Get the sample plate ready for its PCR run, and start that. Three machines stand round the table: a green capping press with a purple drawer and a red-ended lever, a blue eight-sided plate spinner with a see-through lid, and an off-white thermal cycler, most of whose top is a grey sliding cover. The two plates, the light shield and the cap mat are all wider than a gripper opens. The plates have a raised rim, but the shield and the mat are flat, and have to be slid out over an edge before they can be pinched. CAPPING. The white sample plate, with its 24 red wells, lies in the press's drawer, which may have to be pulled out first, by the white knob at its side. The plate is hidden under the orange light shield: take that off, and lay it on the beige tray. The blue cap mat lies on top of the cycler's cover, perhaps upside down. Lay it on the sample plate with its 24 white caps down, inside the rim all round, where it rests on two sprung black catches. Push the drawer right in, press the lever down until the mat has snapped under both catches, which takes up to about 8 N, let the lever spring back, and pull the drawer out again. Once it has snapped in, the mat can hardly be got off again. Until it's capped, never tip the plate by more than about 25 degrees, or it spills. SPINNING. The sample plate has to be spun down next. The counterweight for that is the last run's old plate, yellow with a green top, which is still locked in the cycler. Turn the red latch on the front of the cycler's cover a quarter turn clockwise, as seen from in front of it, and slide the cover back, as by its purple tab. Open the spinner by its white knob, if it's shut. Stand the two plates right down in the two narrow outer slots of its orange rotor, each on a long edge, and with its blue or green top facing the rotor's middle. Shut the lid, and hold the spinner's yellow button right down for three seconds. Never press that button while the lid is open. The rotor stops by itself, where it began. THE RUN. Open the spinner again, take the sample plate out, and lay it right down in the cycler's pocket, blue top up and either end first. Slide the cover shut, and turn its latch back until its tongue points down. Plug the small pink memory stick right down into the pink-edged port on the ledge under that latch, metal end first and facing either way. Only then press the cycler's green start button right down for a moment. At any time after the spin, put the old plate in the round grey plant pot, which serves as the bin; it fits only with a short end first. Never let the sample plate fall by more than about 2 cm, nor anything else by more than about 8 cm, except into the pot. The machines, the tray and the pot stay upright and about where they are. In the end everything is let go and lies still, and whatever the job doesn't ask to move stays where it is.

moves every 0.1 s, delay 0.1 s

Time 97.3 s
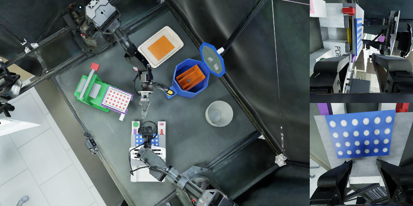C581 R497790237498600500600502497050 L493784277504517402497598517036

R500502512 L507502482498497496500
R500501512 L504502483499498495500
R499501511 L502501485499500495500
R500502510 L501499486498501495500
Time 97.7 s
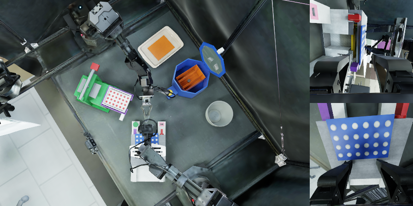C581 R497790239498600500600502498050 L496788273509517402495598517036

R500501509 L501498487498501495500
R501502509 L500496487498502495500
R500502508 L498495488498502495500
R500502510 L498492490498502495500
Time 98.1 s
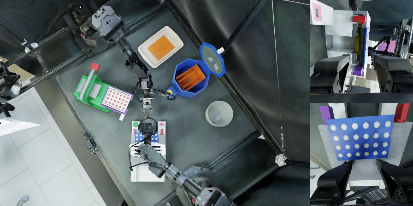C581 R497790241498600501600502498050 L496791272509517402495598517036

R501502512 L498490491498502495500
R501502511 L499490492498502495500
R501502508 L499489492498502495500
R501502506 L499489492498502495500
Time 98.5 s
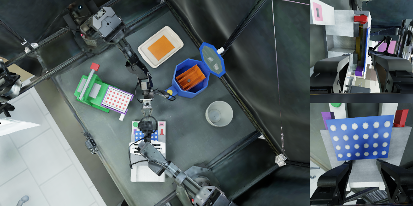C581 R496790243498600501600502498050 L496792271509517402495598517036

R501501505 L498490493499502495500
R501501505 L498491495499502496500
R501501506 L499493496499502497500
R501501505 L500493498
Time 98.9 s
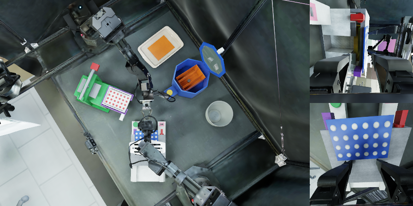C581 R496790243498600501600502498050 L496791269508516402498599516036

R501502505 L501495499
R501502505 L501497500
R501502505 L501497500
R501502505 L501497500
R501502505 L500498501
R501502505 L501497501
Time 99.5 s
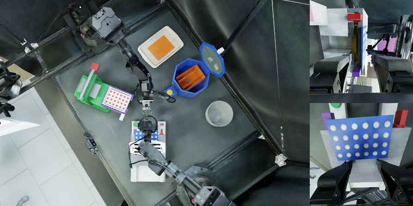C581 R496790243498600501600502498050 L496790269508516402499599516036

R501502505
R501502505
R501502505
R501502505
R501502505 L499501495500499500500
R501502505 L498501491500498500500
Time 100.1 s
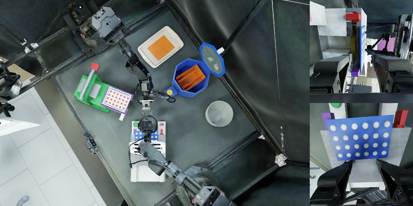C581 R496790243498600501600502498050 L496789269508515401500599515036

R501502505 L497502487
R501502505 L495504486501498500500
R501502505 L496507490
R501502505 L497508491
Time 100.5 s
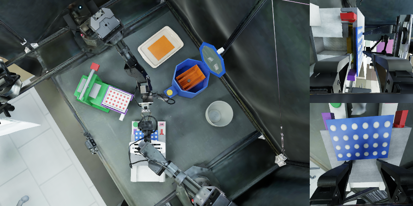C581 R496790243498600501600502498050 L495788265511514402500599514036

R501502505 L498509492
R501502505 L498511491501499501500
R501502505 L497512491
R501502505 L497510490
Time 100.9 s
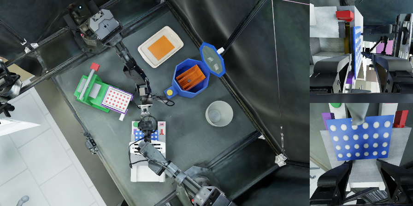C581 R496790243498600501600502498050 L495787263512513402500599513036

R501502505 L498509493
R501502505 L499511496
R501502505 L499511498
R501502505 L498511499502500502464
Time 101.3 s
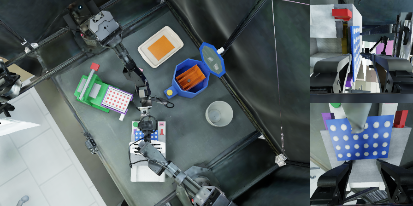C581 R496790243498600501600502498050 L495787261512513402500599513036

R501502505 L498511499502500502464
R501501505 L497511499502500502478
R501502505 L497507499
R501502505 L498507499
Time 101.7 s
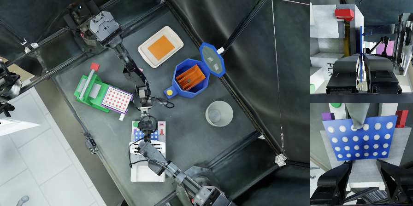C581 R496790243498600501600502498050 L495788261512514402500599514004

R501502505 L498507499
R501501505 L498507499
R501501505 L498506499
R501502505 L498506499
R501502505 L498506499
R501501505 L498506499
R501501505 L498506499
R501501505 L498506499
R501502505 L498506499
R501501506 L498506499
R501501505 L498506499
R501501506 L498506499
R501501505 L498506499
R501502505 L498506499
R501501505 L498505499
R501502505 L498506499
R501501506 L498505499
R500499501 L498505499
R499496497 L498505499
R491487493 L498505499
R484477490 L497505499
R476472493503500500492 L498504500
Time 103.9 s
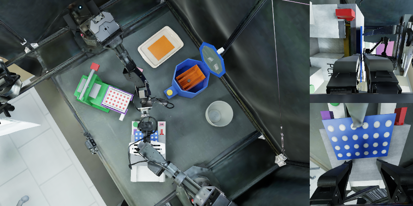C581 R496788241499600500600501497050 L495788260513514402499599514004

R473472496506501500492 L498505501
R472479506511503499495 L498505501
R472485513515505498500 L498505501
R472490519518506497500 L498504501
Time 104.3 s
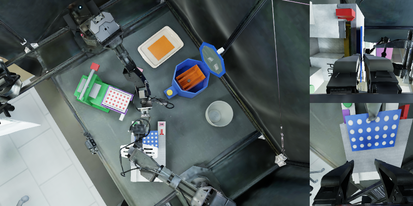C581 R488781241501600508600499493043 L495788260513514402499599514004

R472492522520506497500 L498504501
R472495523521506497500 L499502500
R471496524521506497500 L499502500
R471498524521506497500 L499502500
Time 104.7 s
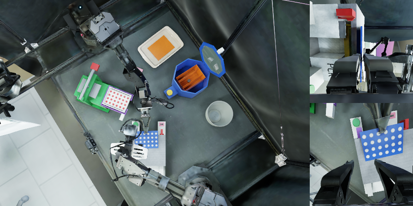C581 R480780248508595529598496483043 L495788260513514402499599514004

R472500524521507497500 L498503501
R472503523521507497500 L499493501
R472504524522507497500 L499482500
R472506523521506496500 L498472502
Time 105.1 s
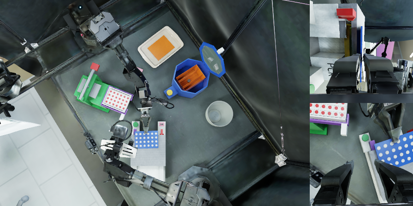C581 R471783257517585549596497472043 L495788260512515402498599515004

R471507522521506497500 L497462503
R472507521521506497500 L496452508
R474507521520506497500 L496442512496499498497
R480502515515504499500 L499451511496499498497
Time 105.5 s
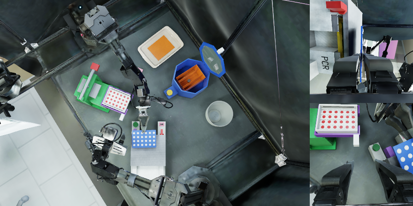C581 R463788265527571565593498463043 L492782262511519402497598519004

R488496507509502500500 L498450512495499497497
R493491503505500501500 L496449515496499498497
R495491500503500502500 L497448515496499498497
R494491500502500502500 L500462511493495520497
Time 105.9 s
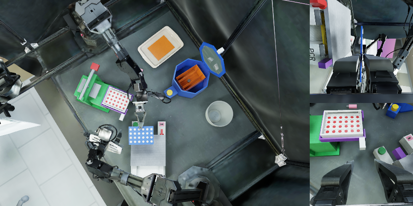C581 R461790267531564570592499460043 L490772265511519402497598519004

R494491499502500502500 L504475507491491542497
R495491499502500502500 L504482504490489553497
R496493499 L506482505489488556497
R497495500 L506483504489488557497
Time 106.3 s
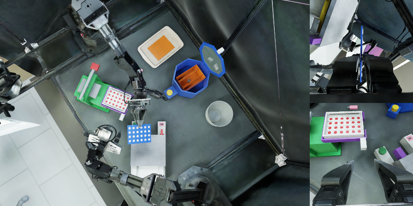C581 R460789267531564571592500460043 L488766266510519402446583511004

R499496500 L506483504489488557497
R500497501 L505484504489488557497
R500497501 L505484504488488558497
R500498500 L505484503488488558497
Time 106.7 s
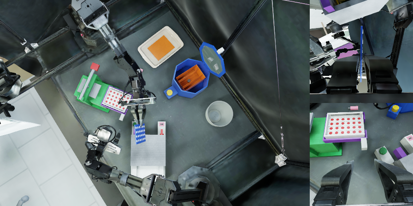C581 R459789267531563571592501460043 L489766267511519402403523494004

L503484502489489558497
L503484502489489558497
L503484503489488558497
L495486515494495543497
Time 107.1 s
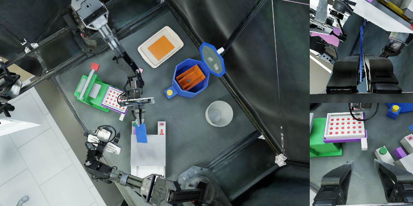C581 R459789267530563571592501460043 L489766267510519402416449481004

L486489527499502528497
L490488523499504513497
L493490527500504511497
L488493531501505514497
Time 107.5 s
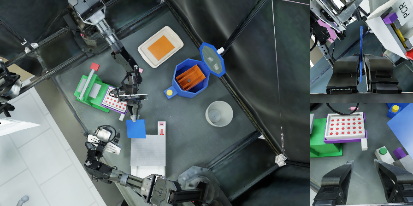C581 R459788267530563571592501460043 L484767271502523403436425481004

L491491527500504512497
L490492528501504512497
L485495532502505515497
L489494527501504512497
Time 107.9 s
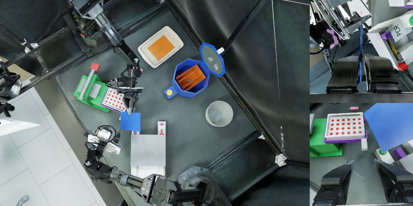C581 R459788267530563571592501460043 L478769280491528404447418481004

L489495528502505513497
L485497531503506515497
L489496526501504512497
L488497527502504513497
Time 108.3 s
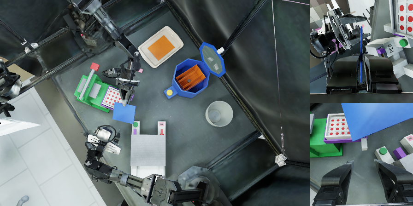C581 R459788267530563571592501460043 L472771289478532408459411479004

L484498531503505516497
L489496526502503513497
L490499524502503513497
L489502523502503513497
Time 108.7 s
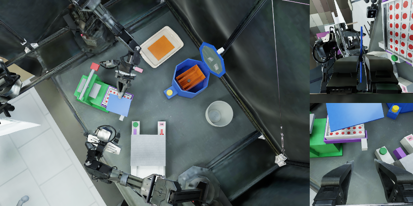C581 R459788267530563571592501460043 L466773298467533412471407477004

L493501519501502511497
L497505514500501508497
L499509510500500507497
L500510508500499506497
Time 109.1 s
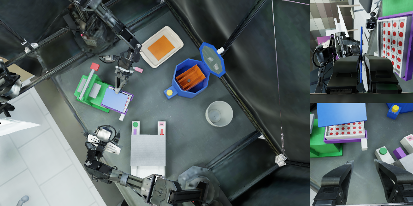C581 R459788267530563571592501460043 L462775304458532415478406475004

L502507506499498505497
L503506504499498504497
L504505503499497503497
L504504502498497503497
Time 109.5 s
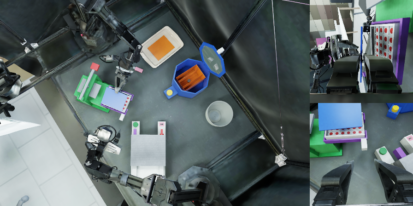C581 R459788267530563571592501460043 L461781306456532416481405474004

L505504501498497503497
L505504501498497503497
L505501501499497503497
L506498502499497502497
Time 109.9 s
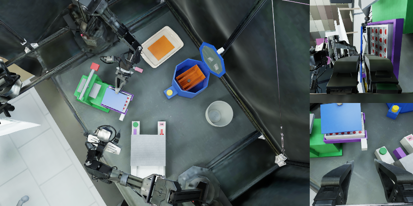C581 R459788267530563571592501460043 L461784306456532416481405474004

L505497502499497502497
L505496501498497502497
L505496501498497502497
L505496502498497503497
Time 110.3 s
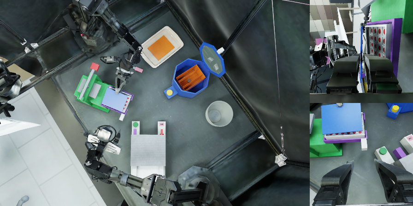C581 R459788267530563571592501460043 L461784306456532416481405474004

L505496501499497502497
L502498501
hold
hold
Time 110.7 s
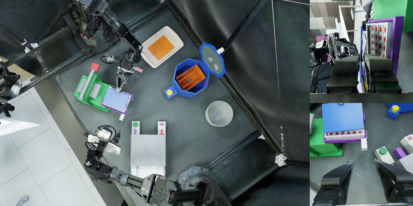C581 R459788267530563571592501460043 L462783306457530415483405475004

L501498500
hold
hold
hold
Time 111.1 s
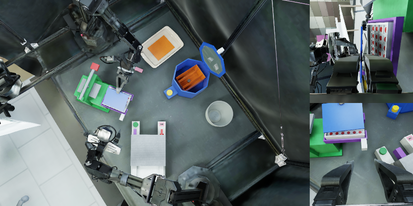C581 R459788267530563571592501460043 L462783306458530415484405474004

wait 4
L501503501501500501497
L501507501502500501497
L502509502503500501497
L501511502504500502497
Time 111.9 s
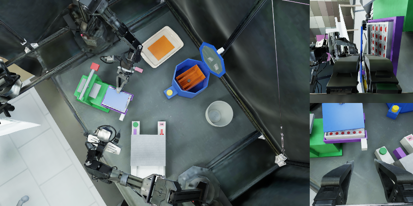C581 R459788267530563571592501460043 L463783306458531415484405474004

L500509502503500502497
L500506500
L500505500
L500505500
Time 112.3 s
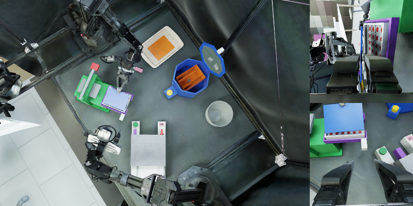C581 R459788267530563571592501460043 L463785307458532415485405472004

L500506500
L500508500
L500508500
L500507500
L500505500
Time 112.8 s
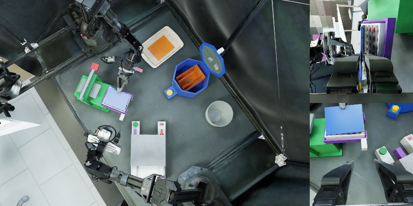C581 R459788267530563571592501460043 L463787307457533416486405471004

L500503500
L498503500
L497503501
L495502501501500501497
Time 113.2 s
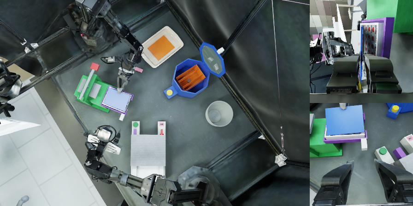C581 R459788267530563571592501460043 L463787307458533416485405471004

L495502501
L496501500
L497500499
L498498499500501502497
